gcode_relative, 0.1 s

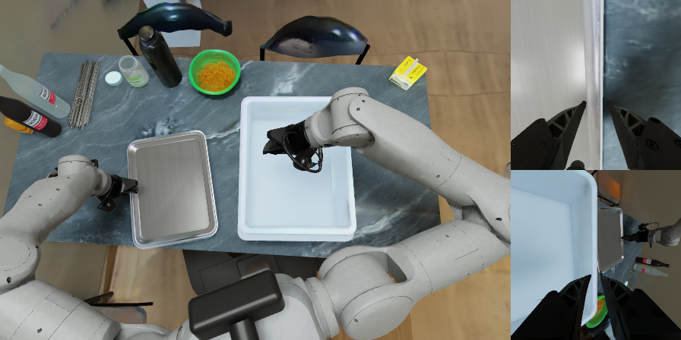R 349 -159 264, 20 58 -79, 27 75 61, 21. L 440 306 24, -2 -12 -99, 16 98 -13, 42. Camera 141 -61 970, 23 -7 -97, -33 -94 -2

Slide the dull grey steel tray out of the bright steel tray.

T1 G91 G1 X0.0 Y0.0 Z0.0 A0.0 B0.0 C0.0 S20.8
T2 G91 G1 X-0.3 Y-0.3 Z0.2 A-0.1 B0.1 C-0.1 S0.0
